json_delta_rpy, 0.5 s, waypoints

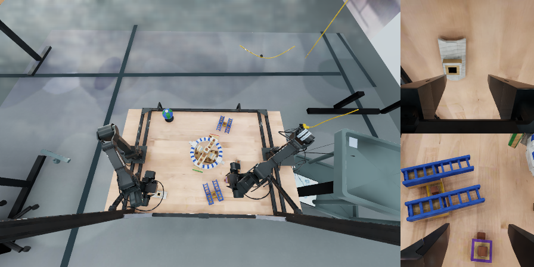R -171 -137 114, 0 59 -81, 100 5 4, 54. L -220 304 70, -3 -35 -94, 99 -11 1, 55. Camera -290 22 1046, 41 1 -91, 2 -100 0

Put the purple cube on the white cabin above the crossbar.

{"right": {"position": {"x": 14.6, "y": -35.2, "z": -58.5}, "rotation": {"roll": 3.5, "pitch": 2.5, "yaw": -3.9}, "grip": 0.69}, "left": {"position": {"x": 0.3, "y": 0.0, "z": 0.0}, "rotation": {"roll": 0.1, "pitch": 0.0, "yaw": -0.1}}}
